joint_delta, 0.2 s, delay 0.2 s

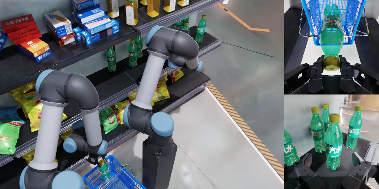R joints -243 -47 99 -210 -81 -4, 512 -880 810, 55 -75 -37, -81 -59 0, 85. L joints -230 -41 139 -166 -121 -52, 185 39 465, -60 -8 -80, 14 -99 0, 29. Camera -455 218 1801, 53 -40 -75, -60 -80 0

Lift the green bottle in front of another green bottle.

R502507489506491501501 L500500500500500500471
